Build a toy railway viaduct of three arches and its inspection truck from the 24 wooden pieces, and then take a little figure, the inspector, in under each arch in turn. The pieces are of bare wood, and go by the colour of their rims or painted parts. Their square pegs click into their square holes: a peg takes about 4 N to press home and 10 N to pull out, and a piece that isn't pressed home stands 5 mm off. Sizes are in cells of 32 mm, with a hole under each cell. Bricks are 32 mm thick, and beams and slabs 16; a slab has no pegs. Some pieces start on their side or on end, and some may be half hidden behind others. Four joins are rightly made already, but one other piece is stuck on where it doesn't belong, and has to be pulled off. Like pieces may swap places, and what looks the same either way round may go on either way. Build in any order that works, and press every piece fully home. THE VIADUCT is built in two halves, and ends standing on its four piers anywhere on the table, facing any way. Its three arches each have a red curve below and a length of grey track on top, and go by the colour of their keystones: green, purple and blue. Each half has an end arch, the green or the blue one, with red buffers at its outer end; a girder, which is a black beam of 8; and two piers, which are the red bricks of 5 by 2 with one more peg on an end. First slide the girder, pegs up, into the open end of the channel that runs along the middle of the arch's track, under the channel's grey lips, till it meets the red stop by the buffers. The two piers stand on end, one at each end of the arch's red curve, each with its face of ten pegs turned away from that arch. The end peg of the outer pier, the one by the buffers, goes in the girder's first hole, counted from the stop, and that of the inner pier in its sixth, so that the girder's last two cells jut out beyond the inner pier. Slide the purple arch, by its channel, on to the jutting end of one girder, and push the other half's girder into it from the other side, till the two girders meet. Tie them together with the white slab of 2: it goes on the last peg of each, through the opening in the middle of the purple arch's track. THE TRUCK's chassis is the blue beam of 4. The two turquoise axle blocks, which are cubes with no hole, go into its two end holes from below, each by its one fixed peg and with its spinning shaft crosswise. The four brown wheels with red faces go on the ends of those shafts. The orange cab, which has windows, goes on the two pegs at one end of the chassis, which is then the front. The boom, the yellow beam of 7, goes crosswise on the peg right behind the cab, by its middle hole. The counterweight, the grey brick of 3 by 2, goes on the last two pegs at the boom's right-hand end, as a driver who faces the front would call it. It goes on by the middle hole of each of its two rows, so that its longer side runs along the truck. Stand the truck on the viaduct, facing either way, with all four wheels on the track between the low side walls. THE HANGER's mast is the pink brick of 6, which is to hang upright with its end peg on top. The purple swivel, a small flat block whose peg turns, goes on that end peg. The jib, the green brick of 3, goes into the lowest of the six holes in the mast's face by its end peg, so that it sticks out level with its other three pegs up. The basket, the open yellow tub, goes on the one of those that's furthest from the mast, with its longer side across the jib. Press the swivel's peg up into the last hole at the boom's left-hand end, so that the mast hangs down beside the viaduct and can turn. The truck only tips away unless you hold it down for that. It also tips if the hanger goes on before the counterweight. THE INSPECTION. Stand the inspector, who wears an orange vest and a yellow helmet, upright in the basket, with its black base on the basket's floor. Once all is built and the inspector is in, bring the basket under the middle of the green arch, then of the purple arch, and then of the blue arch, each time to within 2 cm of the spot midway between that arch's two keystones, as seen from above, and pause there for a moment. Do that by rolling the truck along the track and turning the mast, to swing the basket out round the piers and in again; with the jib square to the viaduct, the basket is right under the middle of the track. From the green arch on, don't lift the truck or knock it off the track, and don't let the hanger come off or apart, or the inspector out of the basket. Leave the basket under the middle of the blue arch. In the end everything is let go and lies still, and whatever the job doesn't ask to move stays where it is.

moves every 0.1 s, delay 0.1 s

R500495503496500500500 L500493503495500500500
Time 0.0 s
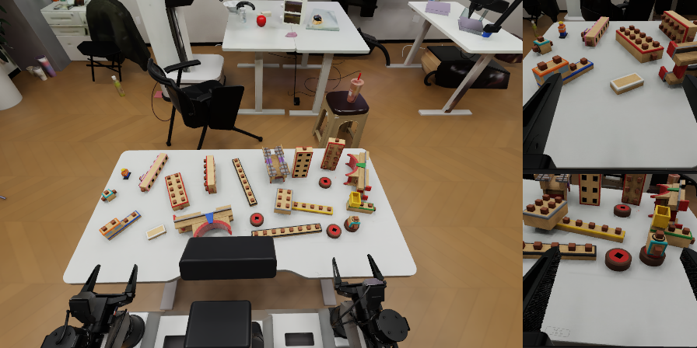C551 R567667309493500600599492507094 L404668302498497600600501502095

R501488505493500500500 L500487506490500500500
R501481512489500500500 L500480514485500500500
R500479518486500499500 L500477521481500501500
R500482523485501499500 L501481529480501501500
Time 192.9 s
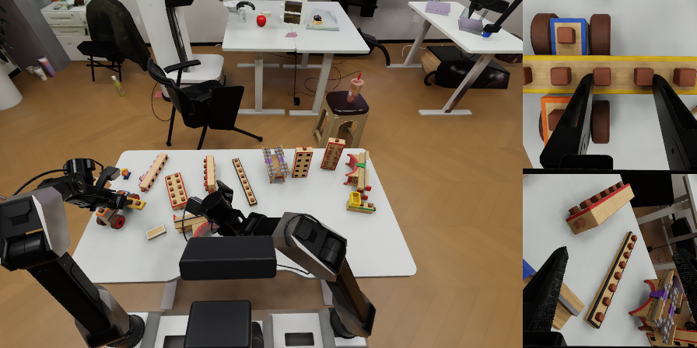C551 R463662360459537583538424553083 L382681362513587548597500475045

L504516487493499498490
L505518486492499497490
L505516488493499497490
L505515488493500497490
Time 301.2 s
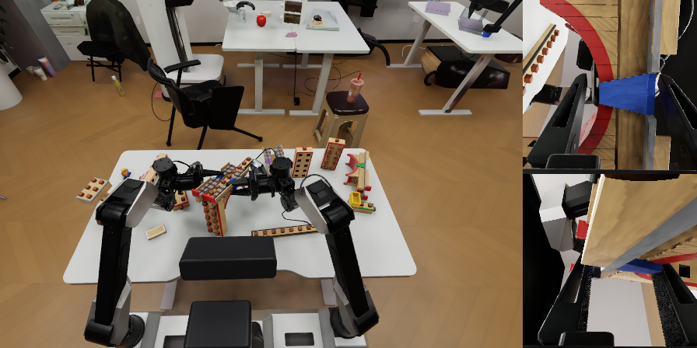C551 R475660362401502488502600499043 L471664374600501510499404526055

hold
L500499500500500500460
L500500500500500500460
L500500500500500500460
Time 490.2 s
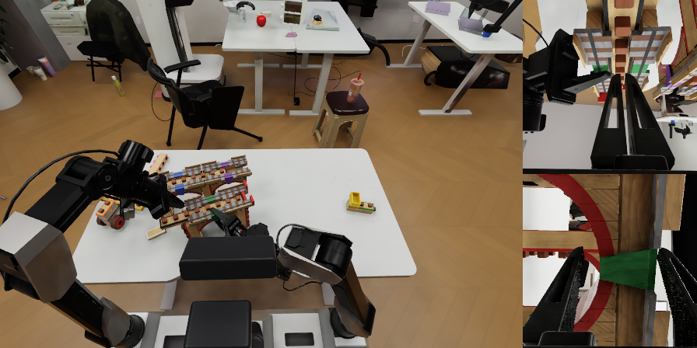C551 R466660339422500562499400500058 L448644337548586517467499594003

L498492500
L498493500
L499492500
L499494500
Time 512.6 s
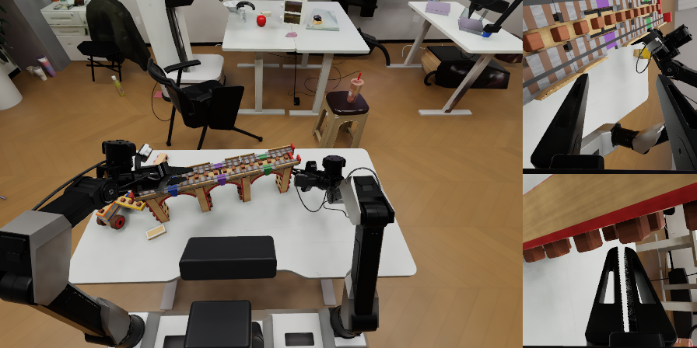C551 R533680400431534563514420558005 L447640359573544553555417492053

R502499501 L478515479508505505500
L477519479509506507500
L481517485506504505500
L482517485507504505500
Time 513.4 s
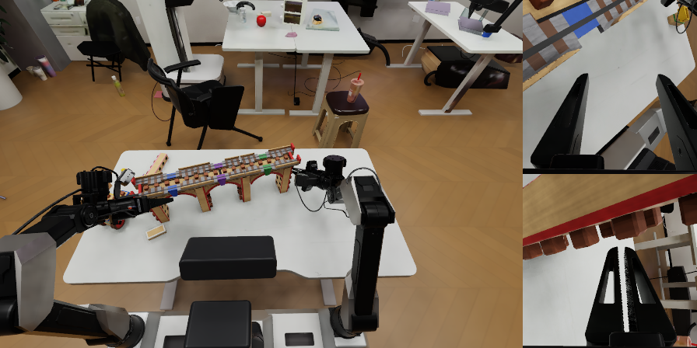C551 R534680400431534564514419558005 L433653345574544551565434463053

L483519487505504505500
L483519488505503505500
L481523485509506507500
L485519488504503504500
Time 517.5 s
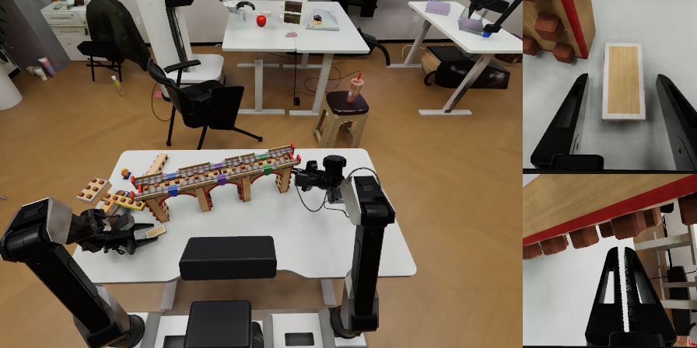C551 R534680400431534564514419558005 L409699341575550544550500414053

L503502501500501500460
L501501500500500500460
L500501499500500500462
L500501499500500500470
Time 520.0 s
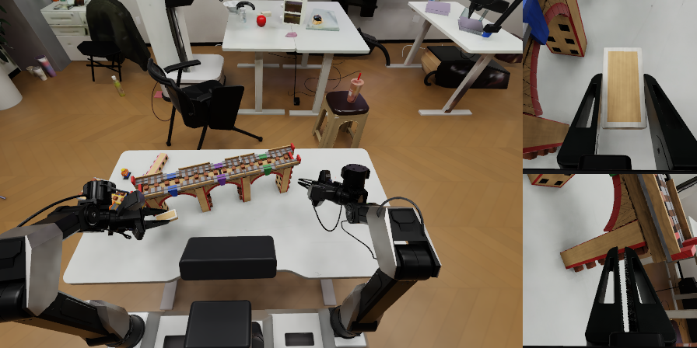C551 R535658370424529558519425563005 L431664339579550537542501409031

R487490485497495506500 L517473508501503499490
R484486483498494507500 L522466511503504499490
R490491489499496504500 L514478507502503500490
R489494491498496504500 L515480507
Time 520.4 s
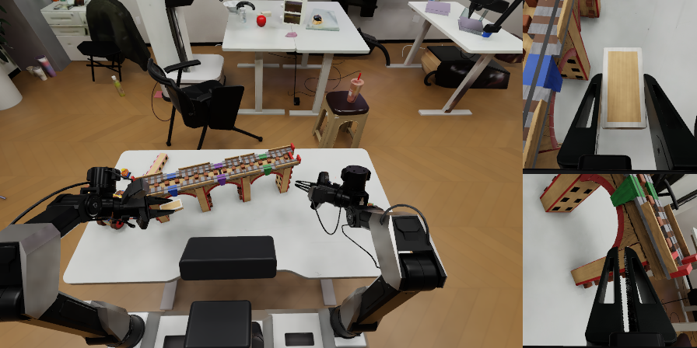C551 R531654365419525553521428566005 L437654343580549535539503408031

R485493489497495506500 L518476510499502499490
R482491487498493506500 L523468514501504499490
R489494491499495503500 L514480509
R489498491498495503500 L516483512
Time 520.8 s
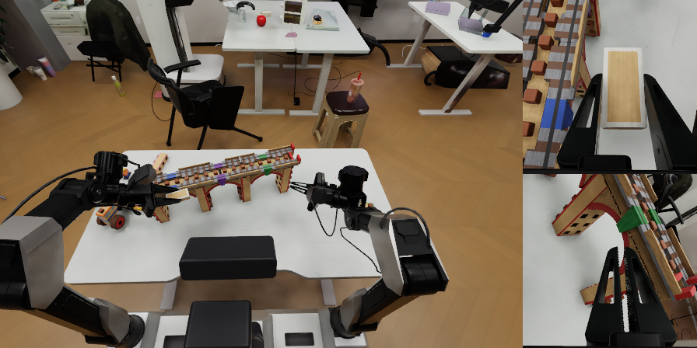C551 R526651361414521547521432570005 L443646347581549533536502407031

R485498488497494505500 L520482516499502500490
R481498486497492505500 L525477521500504499490
R479498489497492505500 L524485525500503500490
R478499493497492505500 L524492528500502500490
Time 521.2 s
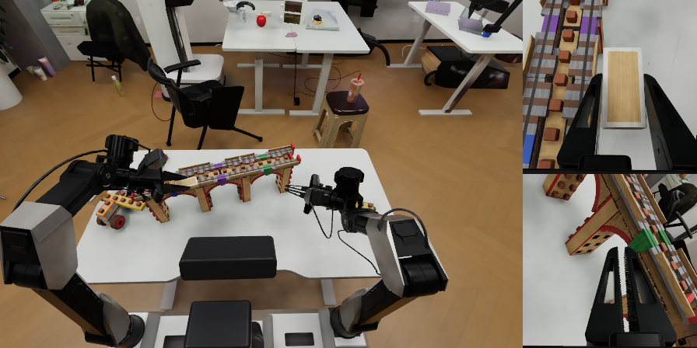C551 R521649356410517539520436574005 L450640354581550530534501406031

R477500495497492505500 L525496528499503500490
R476499503497493505500 L525500528500503500490
R475497510498494504500 L525504528
R475496514498495504500 L525506527500502500490
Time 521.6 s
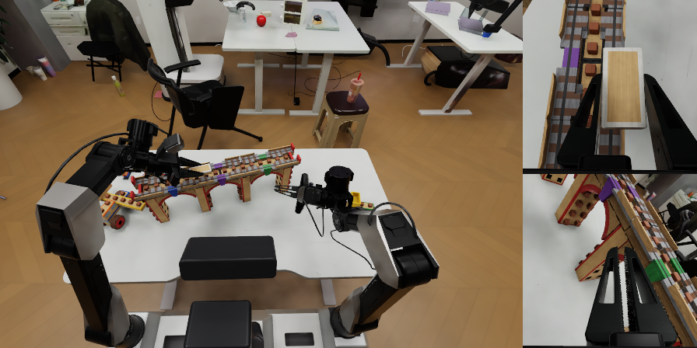C551 R512648356405512530517440578005 L459640366581551528532500405031

R475495515499496504500 L523509524
R478496515499497503500 L519510520500502499490
R481497513 L515509514
R485497510500498502500 L513506511501502500490
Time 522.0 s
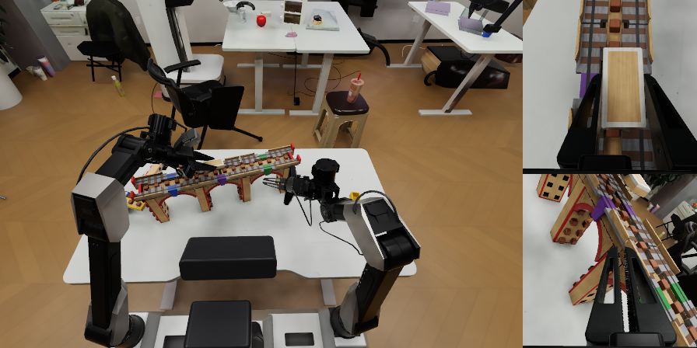C551 R504646361404508526516442580005 L466645376582552526530499405031

R490498506 L509502505
R491501506 L505500501
R490500505 L502502499
R490499504499499501500 L501501499
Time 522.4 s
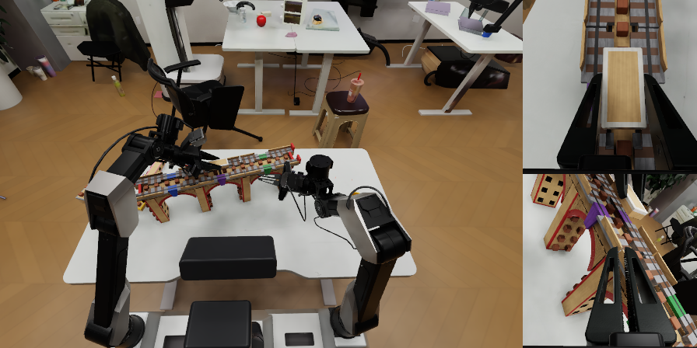C551 R499645364403506525516442580005 L469648379582552525529499404031

R492500504 L501501499
R492500505 L501500499
R492500505499499501500 L502499498
R492500504 L502499498
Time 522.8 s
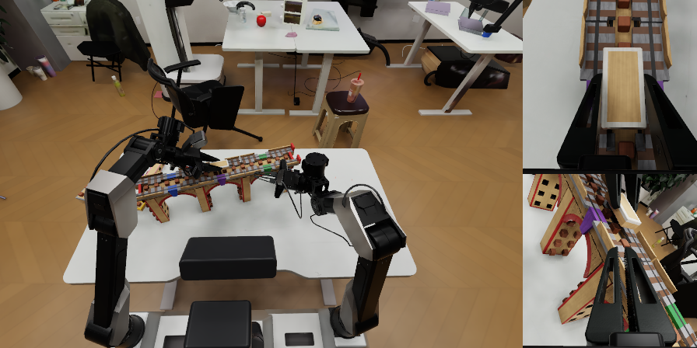C551 R497644366403506524517443580005 L469650379582552525529499404031

R495501502 L502498498
R497500500 L501496499
R498501500 L501495499
R498501500 L501495499
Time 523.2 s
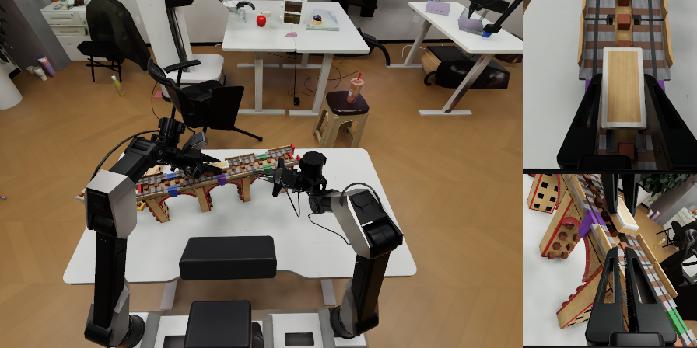C551 R496644366403505524517443581005 L469651379582552525529499404031

R498501500 L501496498
L501496498
L501496498
L500498499
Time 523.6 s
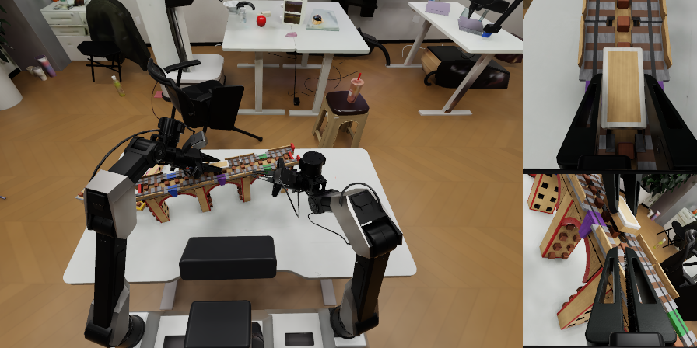C551 R495644366403505523516444581005 L469650379582552525529500404031

hold
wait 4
L500502500500500499490
L499504499499500498490
L498506498
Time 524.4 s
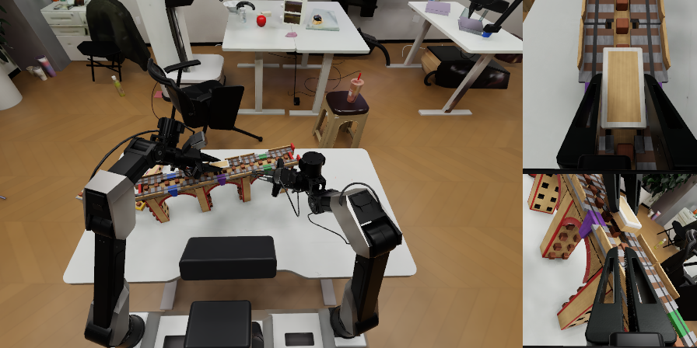C551 R495645366403505523516444581005 L469650378583551524529500404031

L498507498499499498490
L498504499
L498502500
hold
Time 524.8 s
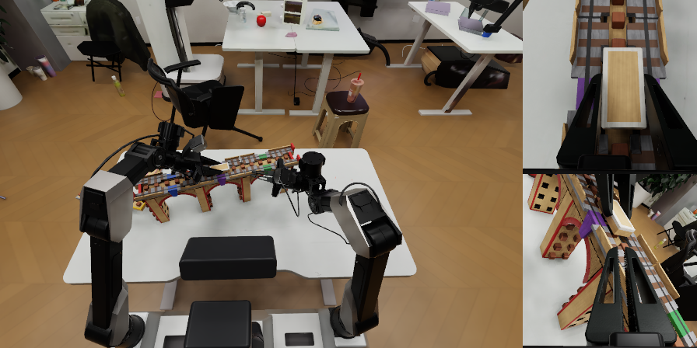C551 R495645366403505523516444581005 L469652377583549524529498404031

hold
hold
hold
L498501501500500501490
L498502502
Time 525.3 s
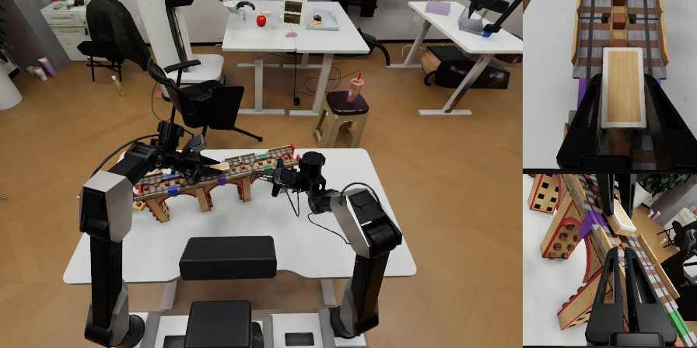C551 R495645366403505523516444581005 L469651378583549525529499404031

L499502501
L499504501
L499503500
L499502500
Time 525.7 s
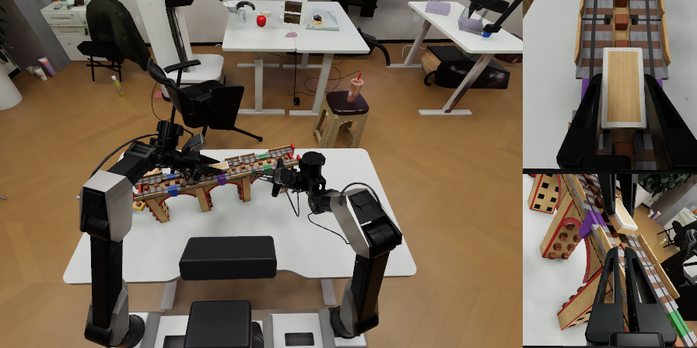C551 R495645366403505523516444581005 L469651378583549525529499404031

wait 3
L501502500
L501503499
L502503499
L501502499
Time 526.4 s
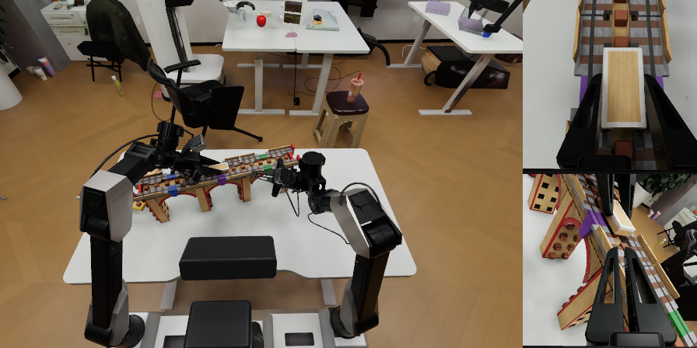C551 R495645366403505523516444581005 L469653378583550525529499404031

hold
hold
hold
hold
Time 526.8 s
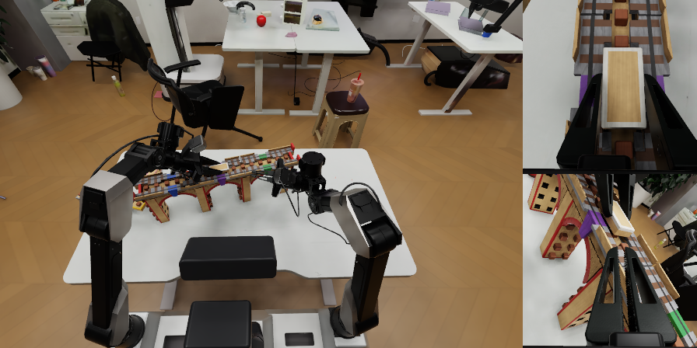C551 R495645366403505523516444581005 L469653378583549525529499404031

L501502499
L501502499
L501503499
L501504500
L501504500
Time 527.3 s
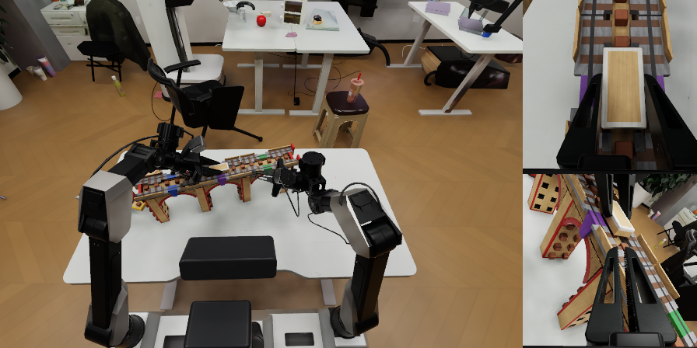C551 R495645366403505523516444581005 L469653378583549525529500404031

L500503500
hold
hold
hold
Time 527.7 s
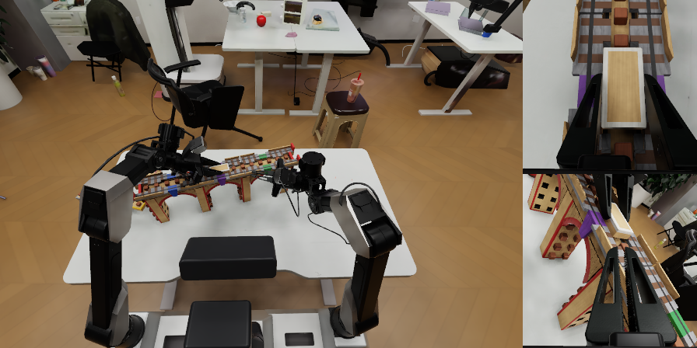C551 R495645366403505523516444581005 L469654378583549525529500404031

L500501500500500501514
L500501500500500501508
L500501500499500500505
hold
hold
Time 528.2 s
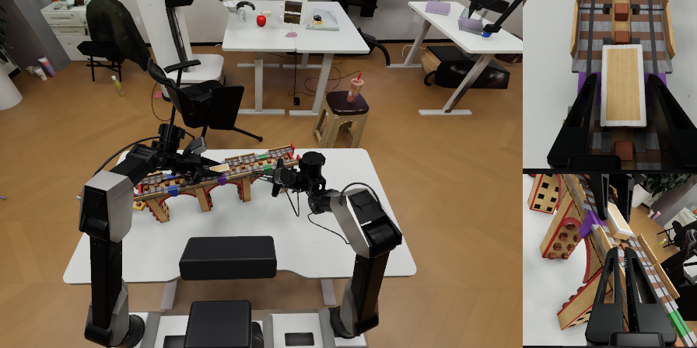C551 R495645366403505523516444581005 L469654378583550525529499404039

hold
hold
L500496499
L501492499501500500500
L501489500
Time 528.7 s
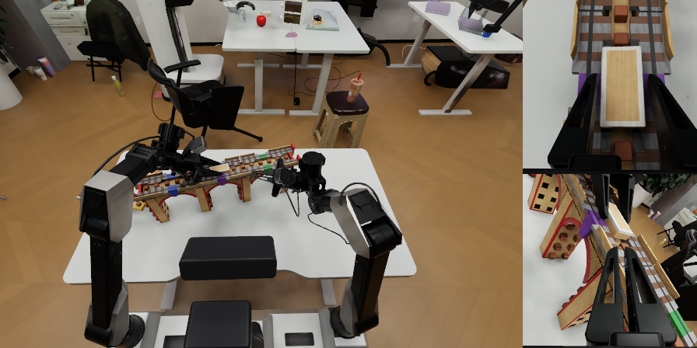C551 R495645366403505523516444581005 L469653378583550525529499404039

L501489500
L502493500501501500468
L502498500501501500468
L501501500500500500483
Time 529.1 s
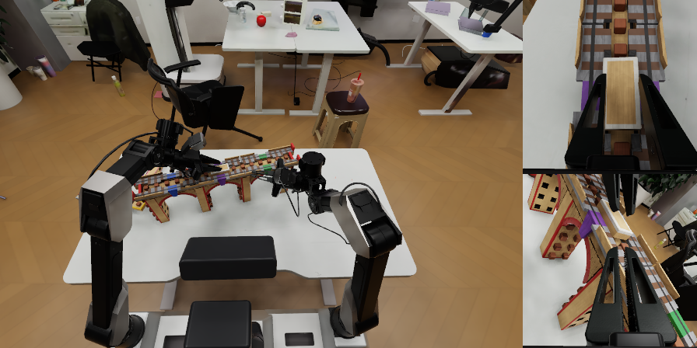C551 R495645366403505523516444581005 L469650378583549525529500404016

hold
hold
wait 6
L500504500
L500508500501501501500
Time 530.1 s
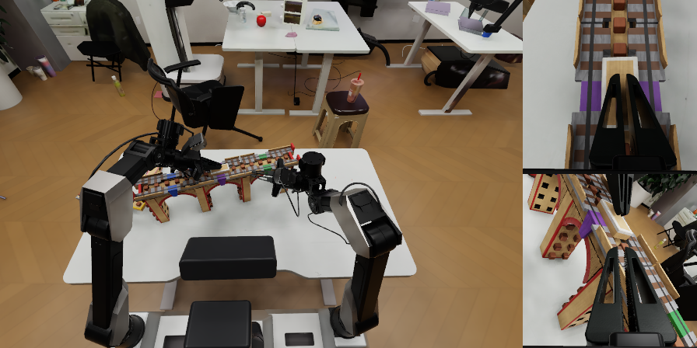C551 R495645366403505523516444581005 L469651378583549525529500404004

L496521496496499504500
L492531493491497507500
L489541491487496510500
L487553490482496512500
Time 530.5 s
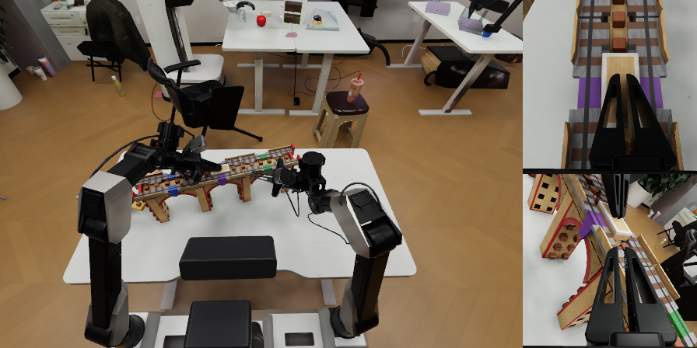C551 R495645366403505523516444581005 L469652377582551526529502404004

L488550490483497510500
L490546491484497509500
L493528494489498505500
L496510497494500502500
L500494500498501499500
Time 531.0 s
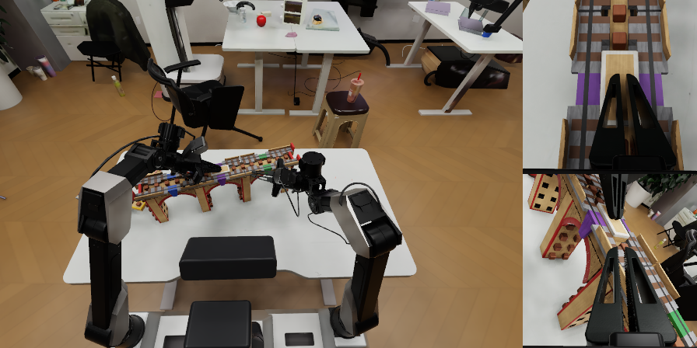C551 R495645366403505523516444581005 L469653377581552526530501405004

L503479503502502496500
L503481504504501496500
L500490503503500498500
L499498501
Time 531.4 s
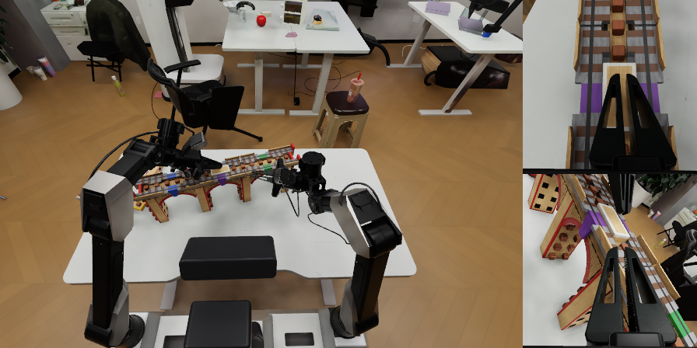C551 R495645366403505523516444581005 L470649378583550525528501404004

hold
hold
L498499501
hold
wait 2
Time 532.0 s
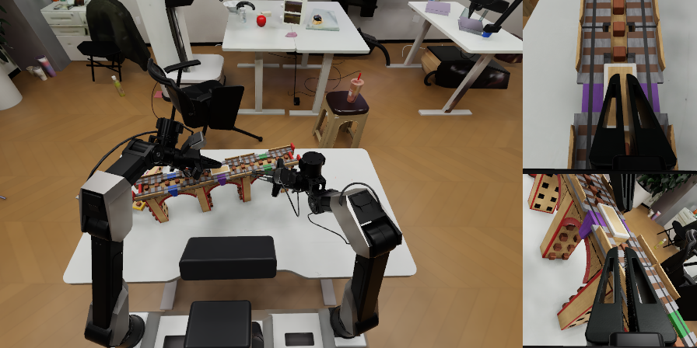C551 R495645366403505523516444581005 L469649378583550526529501404004

hold
L491499498500498500540
L483499495501495499540
L472498492502492498534
L466496488503490497515
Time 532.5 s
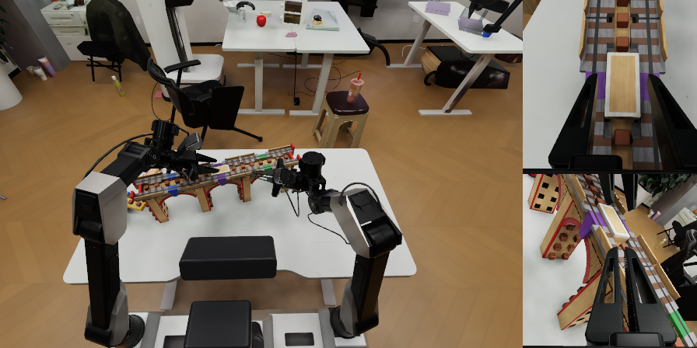C551 R495645366403505523516444581005 L465649377582548529533502405043

L468498489502491498506
L468498488502491498500
L467497489502490497500
L463498487502489497500
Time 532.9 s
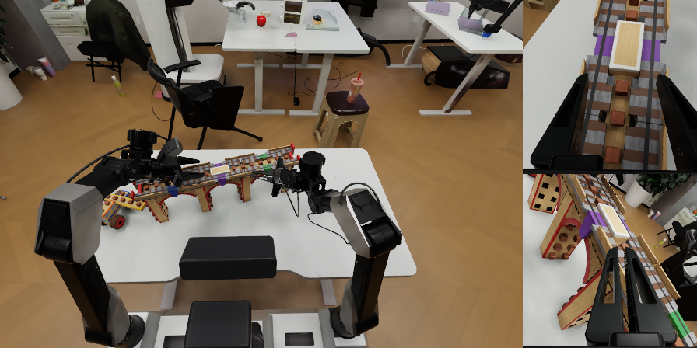C551 R495645366403505523516444581005 L453647373580544541545504411053

L476498491502493499500
L477498490501494498500
L472497490502492497500
L463497488502489497500
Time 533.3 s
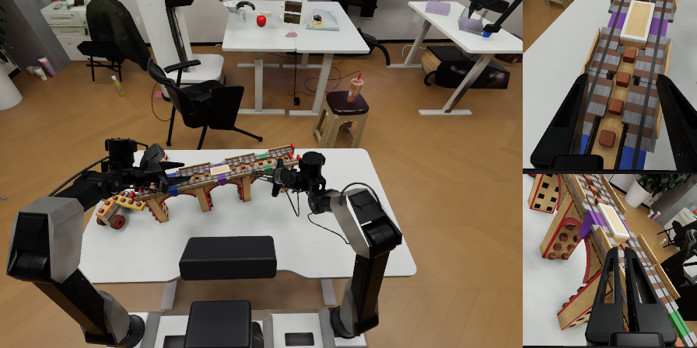C551 R495645366403505523516444581005 L442646369576540551554504416053

L476496491503493499500
L476498491502493499500
L471498490503491498500
L463498488503489497500
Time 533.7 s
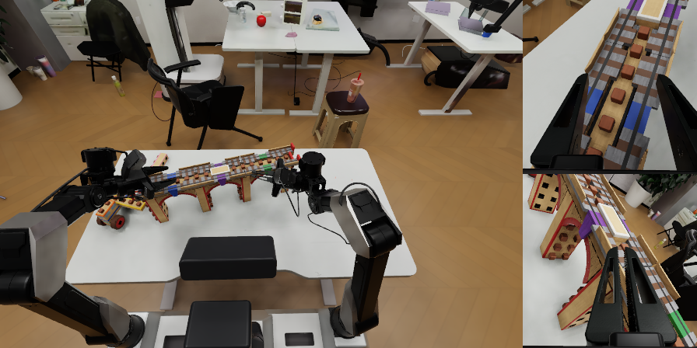C551 R495645366403505523516444581005 L431645365571536561564505423053

L477497491502493498500
L476500491502492498500
L471500489503491498500
L463501486502489498500
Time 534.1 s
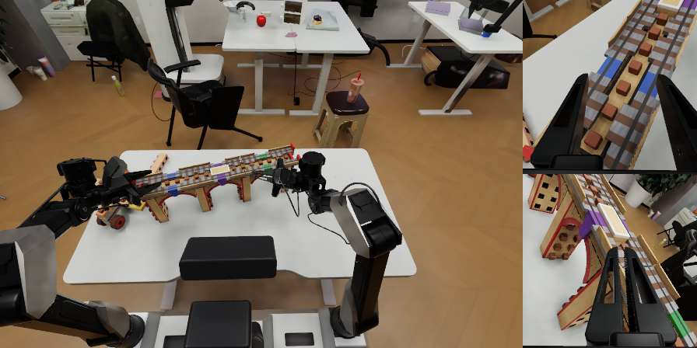C551 R495645366403505523516444581005 L420644361564532570572506431053

L477499491502493498500
L476501492502492498500
L471502489503491498500
L463503487503489498500
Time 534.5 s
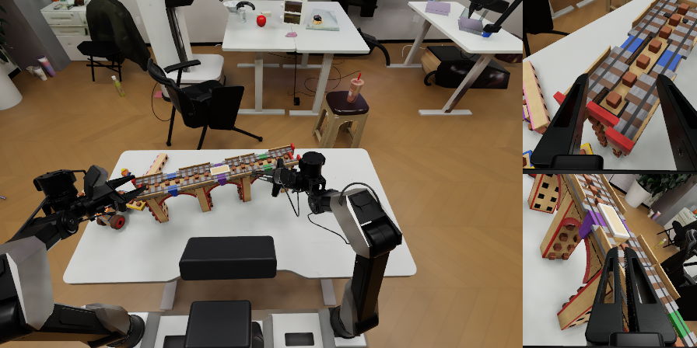C551 R495645366403505523516444581005 L409644356557528578580506440053

L476502491502492499500
L476506493501492499500
L471508493501491499500
L464511492501489498500
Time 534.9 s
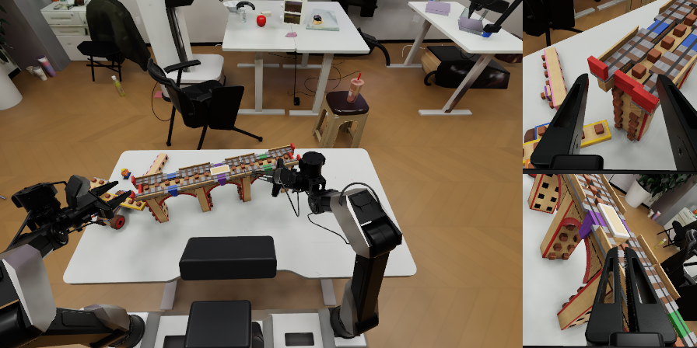C551 R495645366403505523516444581005 L397646352546524585587505452053

L477508494501493499500
L479513496500495499500
L475519498500495499500
L468526498498492499500
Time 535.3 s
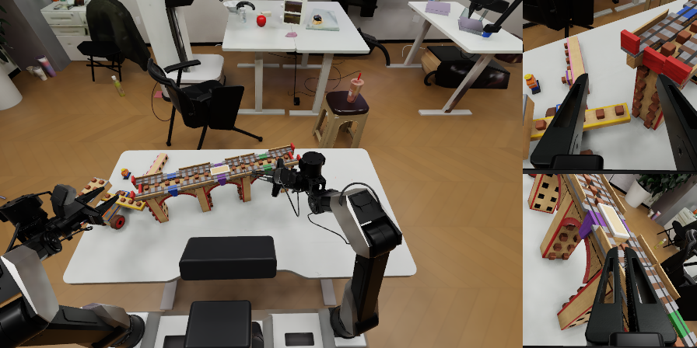C551 R495645366403505523516444581005 L388649350540522589591506458053

L479518498498495499500
L482519498499496499500
L480524499499496499500
L476532498497495498500
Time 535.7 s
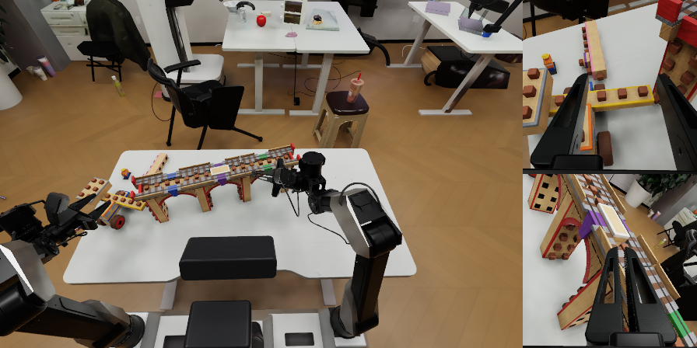C551 R495645366403505523516444581005 L379657349533522592593505465053

L484522499498497498500
L486521498498497499500
L485523497498497500500
L485526496498496498500
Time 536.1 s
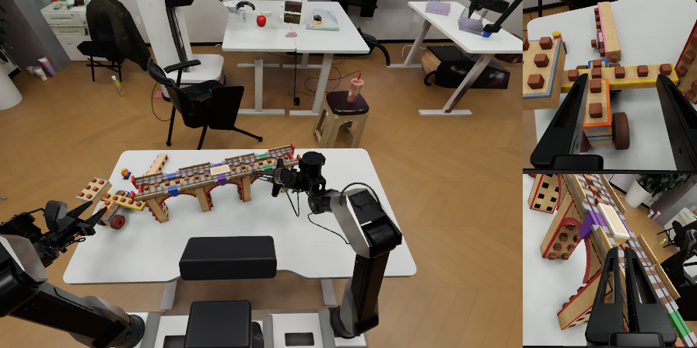C551 R495645366403505523516444581005 L372666348529524593595503469053

L488522497498497498500
L492516498
L495512500499499500500
L496511502
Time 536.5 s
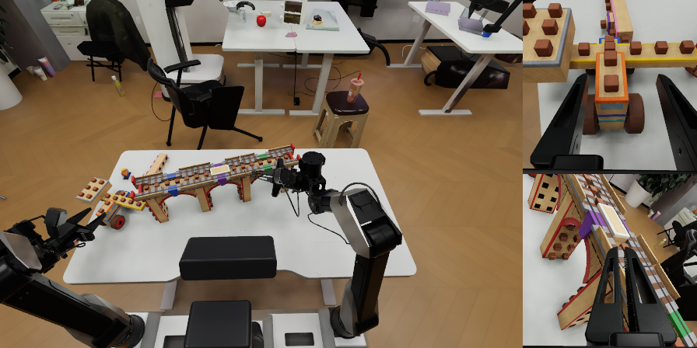C551 R495645366403505523516444581005 L368673347527525593596501472053

L497510502499499499500
L498510502
L498509502499498500500
L498509502
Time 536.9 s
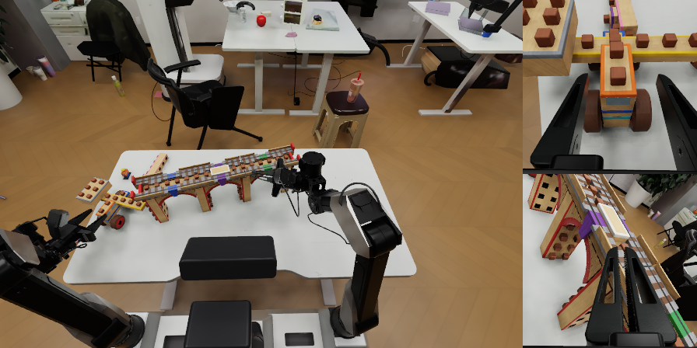C551 R495645366403505523516444581005 L367676348526526593596501473053

L499509502
L500507502
L500504501
hold
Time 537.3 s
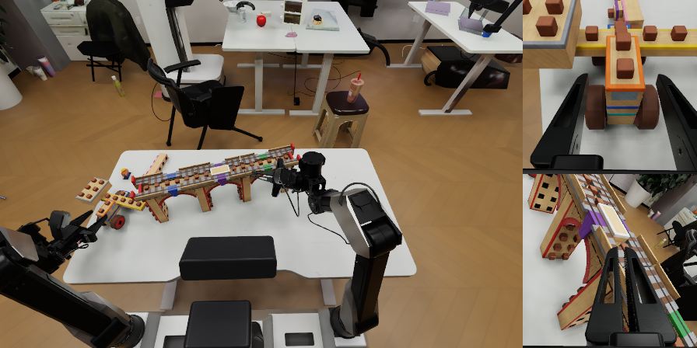C551 R495645366403505523516444581005 L366679348525526593597501474053

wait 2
L503503505
L505505510499499499500
L508507515
L508507516
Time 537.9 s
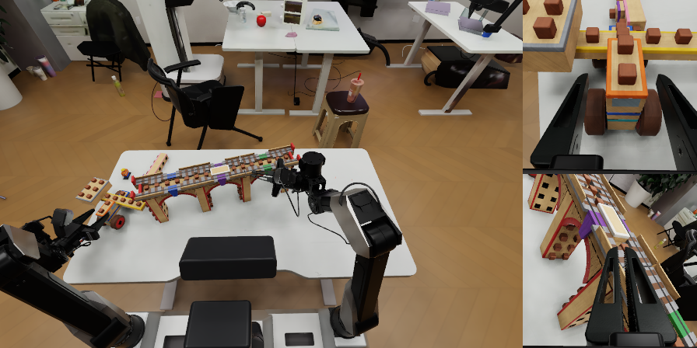C551 R495645366403505523516444581005 L366680351523526594597500476053

L507506513
L505505511
L504503510
L504502509
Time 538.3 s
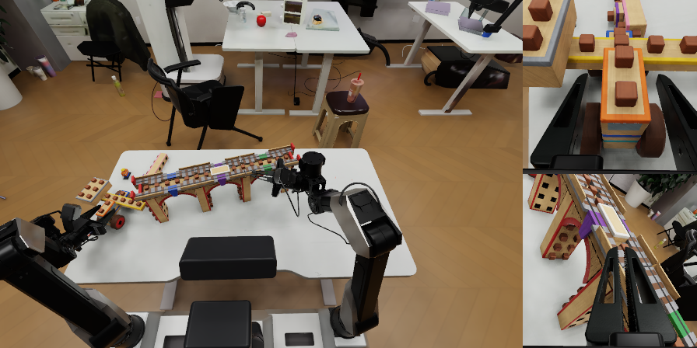C551 R495645366403505523516444581005 L368682356524527593597499475053

L503501508
L502501506
L502501506
L502502507
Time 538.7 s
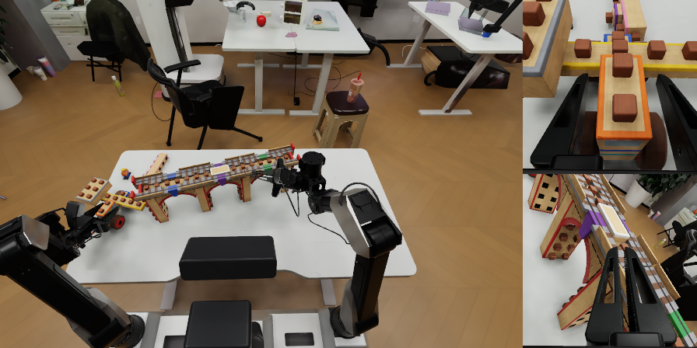C551 R495645366403505523516444581005 L369683359524527593597499475053

L502501507
L501501504500500500460
L500499502500500500460
L500499501500500500462
